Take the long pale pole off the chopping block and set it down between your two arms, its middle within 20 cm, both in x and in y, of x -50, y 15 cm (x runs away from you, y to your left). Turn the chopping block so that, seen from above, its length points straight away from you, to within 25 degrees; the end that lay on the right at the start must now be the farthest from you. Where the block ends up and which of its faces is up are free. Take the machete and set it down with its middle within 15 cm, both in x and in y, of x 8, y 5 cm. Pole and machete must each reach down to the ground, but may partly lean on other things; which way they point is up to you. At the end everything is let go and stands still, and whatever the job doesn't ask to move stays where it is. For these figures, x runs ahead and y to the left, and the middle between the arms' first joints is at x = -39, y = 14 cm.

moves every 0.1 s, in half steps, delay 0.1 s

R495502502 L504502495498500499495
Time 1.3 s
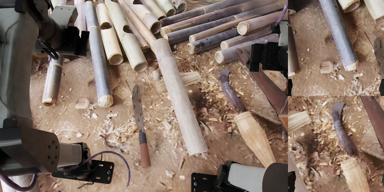C558 R589602336508587549599498487090 L451604352506588547599499488090

R488506501497498501500 L509504491497498501495
R458520510490490502500 L532520468491496500486
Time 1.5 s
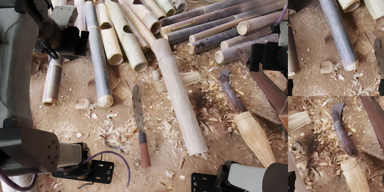C558 R589602336508587549599498487090 L451604352506588547599499488087

R430536514483486503500 L553534447484492501489
R394562520474480504500 L577554417477488503484
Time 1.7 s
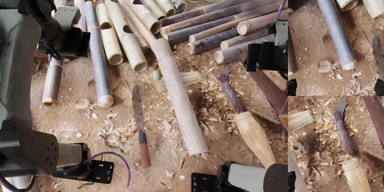C558 R585603337507587549600498491090 L454605350507589545599499487077

R379582520466478502500 L588564399472480503489
R370592520462478501500 L591578387470474504489
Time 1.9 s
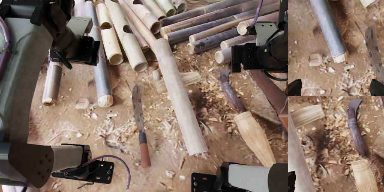C558 R575608339501590543600498500090 L463610344507592539599498485067

R372596521463480499500 L587584386467466505494
R376596523464482497500 L584586389467462505500
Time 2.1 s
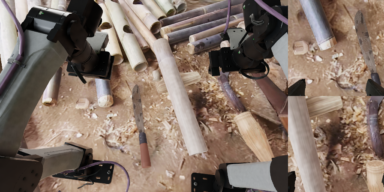C558 R563615341497594533599499510090 L473616335507595531599498485061

R377594523467482496500 L585584391469458506500
R399592520474486495500 L584584393469458506500
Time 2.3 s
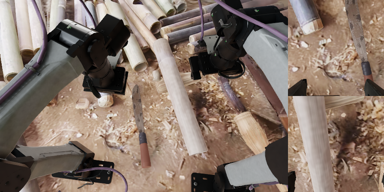C558 R552624343496597523598500518090 L482623326505597523599498488059

R417586519480490495500 L587586395467458505500
R452576513492498499500 L581588405470458504500
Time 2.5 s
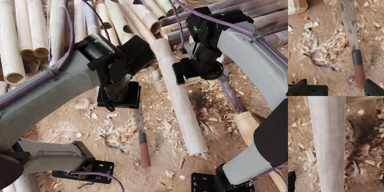C558 R543632345496599514597500524090 L490630317502599515600499493059

R478578505 L582586412473462501500
R494558499 L560586435481468498500
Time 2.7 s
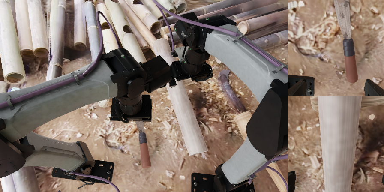C558 R539638346496599512597500525090 L497637309500600507600500499059

R496534505 L542584455486474498500
R495512506 L519570478492480499500
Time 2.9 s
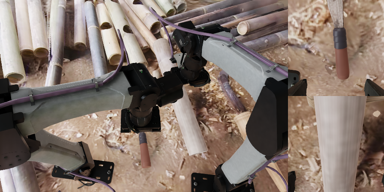C558 R539643345497599511597501525090 L502644304500600502600500504059

R496508500 L511556490495486498500
R498508495 L504534495498492499500
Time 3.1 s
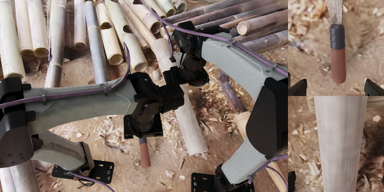C558 R538644347496599514597501524090 L504649303500600500600500509059

R500508491495500498500 L500518496
R500508489493498497500 L498508495
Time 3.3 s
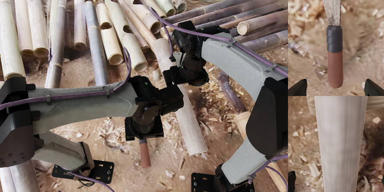C558 R538643347496599514597501524090 L505652303502600501599498511059

R500508489493498497500 L493506492498498505500
R500508489493498497500 L488506492497498507500
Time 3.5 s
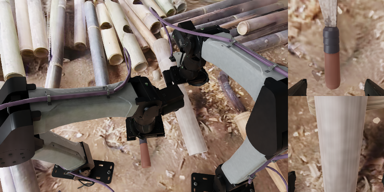C558 R538644347496599514597501524090 L506652303504600501599496511059

R500506489493500497500 L486506492497498507500
R500506489495500498500 L486506492497500507500
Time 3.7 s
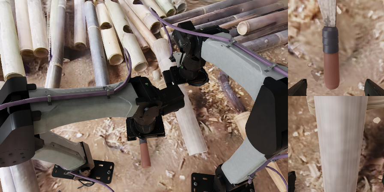C558 R538644347496599514597501524090 L506652303504600501599496512059

R500506489495500498500 L486506492497500507500
R500504489495498498500 L484506491497500507500
R500506489495498498500 L484506491496500509500
R500504489495498498500 L484506491496500509500
R500504489495500498500 L484506491496500509500
R500504489495500498500 L484506491496500509500
R500504489495500498500 L484506491496500509500
R500504489495498498500 L484504491497500507500
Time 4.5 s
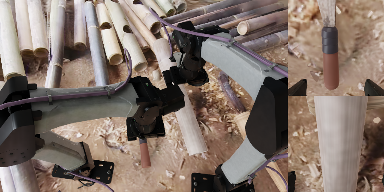C558 R538644347496599514597501524090 L506652303504600501599496512059

R500504489495498498500 L484504491497500507500
R500504489495500498500 L484504491497500507500
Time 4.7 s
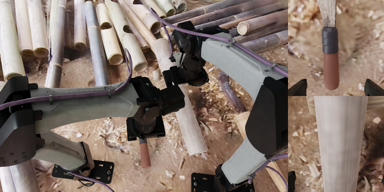C558 R538644347496599514597501524090 L506652303503600501599497512059

R500504489495500498500 L484504491497500507500
R500504489495498498500 L484504493497500507500
R500504489495500498500 L484504493497500507500
R500504489495500498500 L485502493497500507500
R500504489495500498500 L485502493498500505500
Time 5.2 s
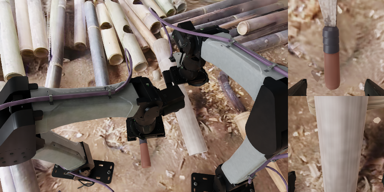C558 R538644347496599514597501524090 L506652303503600501599497512059

R502504490495500498500 L487502494498500505500
R502504490495500498500 L487502494
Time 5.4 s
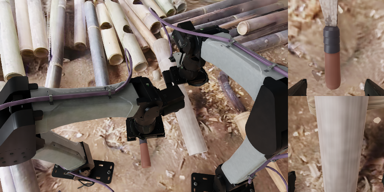C558 R538644347496599514597501524090 L505652303502600501599497512059

R502504490495500498500 L487502494
R502504490495500498500 L487502494
R502504490 L487502494
R505518489 L489516495
R506534487 L490530498
R508568488 L494562499
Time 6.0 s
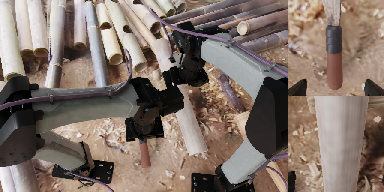C558 R538645346496599513597501524090 L504653302501600500599499512059

R508592493 L503586503
R504592502 L510594507
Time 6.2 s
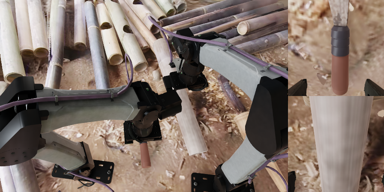C558 R539651344497599510597500524090 L502659301498600499599502512059

R501584512 L519586511503500493500
R497554521508500501500 L528564515505500489500
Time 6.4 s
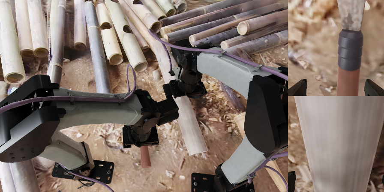C558 R540659342498600508597500524090 L501667300495600497599505512059

R497530521508500501500 L528548515506500487500
R499512517508500501500 L526530514505500489500
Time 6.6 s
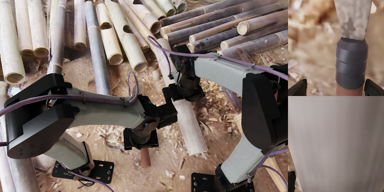C558 R540663343497600509597500524090 L501672301496600498599504512059

R501506512 L519518511504500491500
R503506503 L516508509503500493500
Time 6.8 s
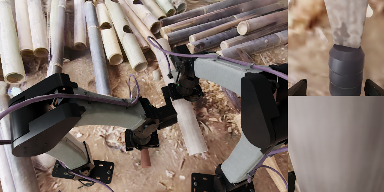C558 R539664344497599511597501524090 L503674301498600499599502512059

R504504502 L510504507
R504504500 L506502505
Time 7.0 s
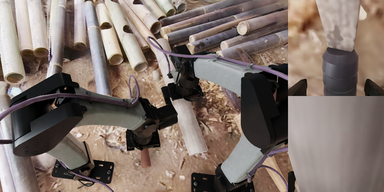C558 R539664345496599512597501524090 L503675302499600499599501512059

R505504498 L505502504
R506504496 L503502503
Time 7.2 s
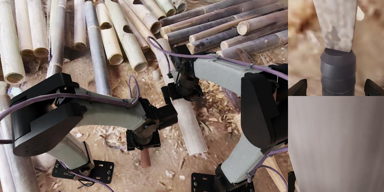C558 R539664345496599512597501524090 L504675302500600500599500512059

R506504496
R505502498
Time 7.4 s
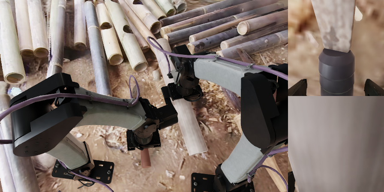C558 R539664345497599512597500524090 L504675302500600500599500512059

R504502500
hold
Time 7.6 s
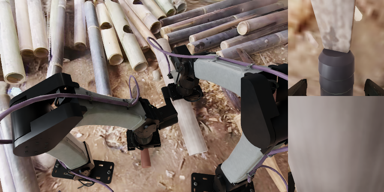C558 R539664345497599512597500524090 L504675302501600500599500512059

R503500499498500499460 L500502500500500500460
R503500499498500499460 L500502500500500500460
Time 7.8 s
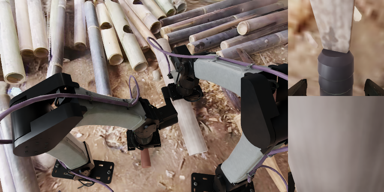C558 R539664345497599512597500524081 L504675302501600500599499512049

R503502499498500499460 L500502500499500502461
R500500500497500501460 L498502499499500502472
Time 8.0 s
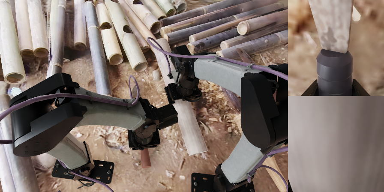C558 R540664345498599512597499524068 L504675302501600500599499512029

R499500497497500501460 L498502499499500502472
R498500499497500501460 L498500499499500502472
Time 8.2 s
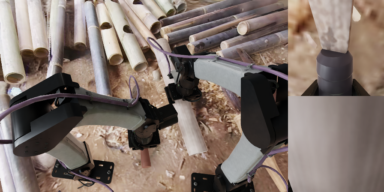C558 R540664345498599512597499524068 L504675302501600500599499512029

L498478499
L498456499
L500408500
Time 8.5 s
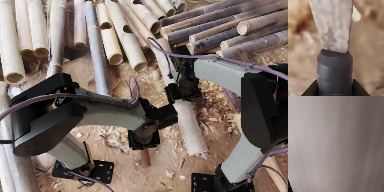C558 R540664345498599512597499524068 L504675302500600500599500512029

L505362502
R499472497496500500490 L513334506502500495490
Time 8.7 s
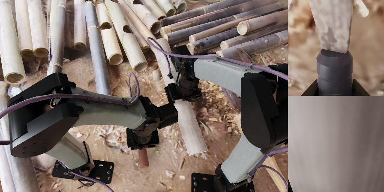C558 R540664345498599512597499524068 L503670302498600499599502511029

R499444497492500499490 L501332503
R498402495484502497490 L474372510498502504490
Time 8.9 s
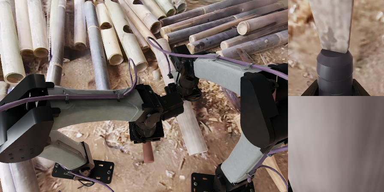C558 R540664345498599511597499524068 L507657303503600501599497511029

R496368494479504497490 L456410520496506509490
R487384476483520499490 L431446554497514507490
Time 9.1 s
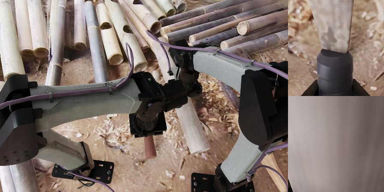C558 R539657346500600507597499524068 L507648305503600501599497512029

R482420448483534499490 L420464580498522504490
R474464398481552498490 L404472601501534498490
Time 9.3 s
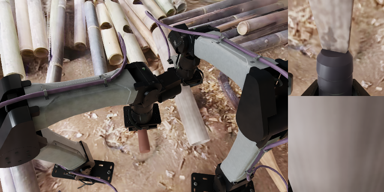C558 R538648348499600506598499520068 L501646309499600498599501512029

R460474376485562500490 L395472606504546495490
R448472358497570503490 L387474594504556495490
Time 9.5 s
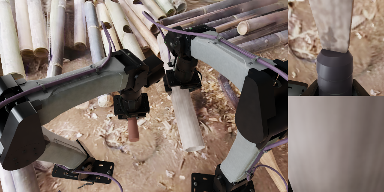C558 R535648341502600499600498510068 L492646318499600497600502510029

R447466351503576503490 L384476581507562494490
R450466348506574505490 L401478558506560496490
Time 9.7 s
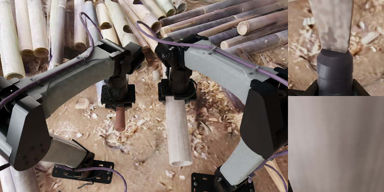C558 R531648329503600497600497496068 L482646326499600496600501502029

R457472349505570504490 L417482542508556497490
R467482349503558503490 L454482525508544497490
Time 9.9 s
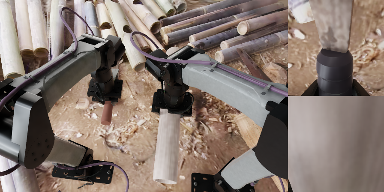C558 R526646317502600498598497483068 L473646330500600496600500492029

R476486349503546503490 L480482515508532497490
R485530355503534503490 L495482511508520497490
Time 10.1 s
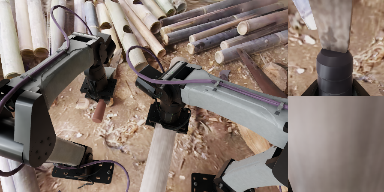C558 R522646304502600498596498473068 L469646332500600496598499482029

R491570364503528503490 L498482510508512497490
R494602401501524503490 L500482509508506497490
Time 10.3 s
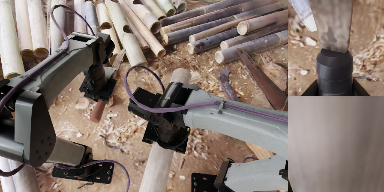C558 R521649291503600498595496470068 L469646332500600496597499477029

R484608438503522508490 L500482509507504499490
R472580479507520514490 L502482510507502499490
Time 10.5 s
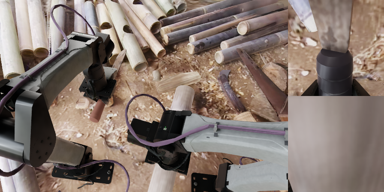C558 R523659281508600496594491468068 L468646332500600496597499476029

R468558499508516517490 L500482509507500499490
R469532506508510517490 L500482509508500497490
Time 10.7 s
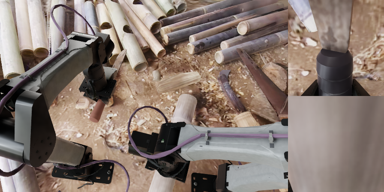C558 R523666279507600497593492463068 L468646332500600496597499476029

R477520507507506514490 L500482509507500499490
R485514504505502509490 L500482509507500499490
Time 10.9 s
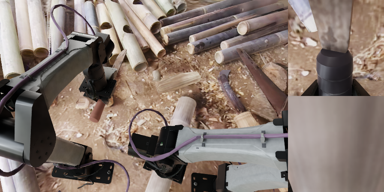C558 R521669280504600498592495461068 L468646332500600496597499476029

R491510505505502504490 L502482510508500497490
R495504502503500503523 L500482509508500497490
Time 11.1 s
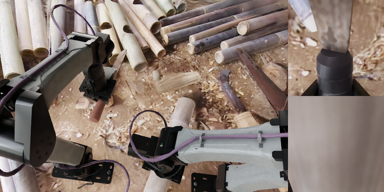C558 R520671280503600498592497460068 L468646332500600496597499476029

R497498503503500503523 L500482509507500499490
R503476499503500503521 L500482509507500499490
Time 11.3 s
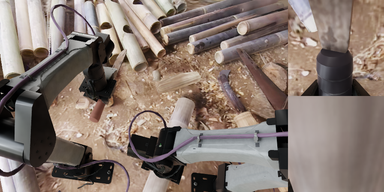C558 R520671280502600498592497460079 L468646332500600496597499475029

R507456499 L502482510507500499490
R512408497 L502482510507500499490
